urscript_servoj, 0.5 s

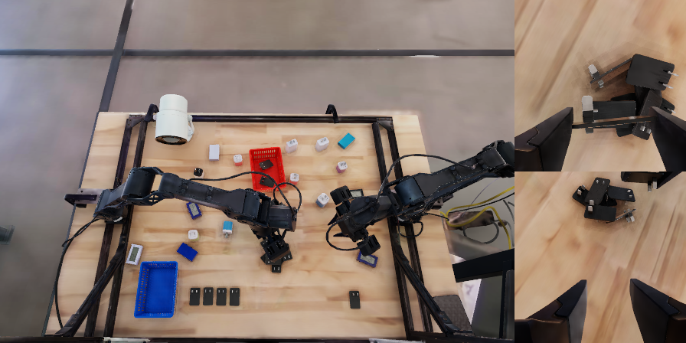R joints 19 56 39 -37 3 -10, -79 -210 143, -14 57 -81, 89 42 15, 29. L joints -9 128 106 -52 3 -39, -88 -28 77, -10 -27 -96, -86 -46 22, 52. Camera -302 15 1041, 41 -1 -91, 0 -100 1
servoj([0.3399, 0.9829, 0.6838, -0.6521, 0.0441, -0.1691]) # right
rq_move(161) # right
servoj([-0.1497, 2.2423, 1.8543, -0.9105, 0.0596, -0.6721]) # left
rq_move(89) # left

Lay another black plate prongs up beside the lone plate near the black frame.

servoj([0.5196, 1.2977, 0.6539, 0.1250, 0.2530, -1.1170]) # right
rq_move(173) # right
servoj([-0.2909, 1.8808, 1.2785, -0.1045, 0.0974, -0.0217]) # left
rq_move(124) # left
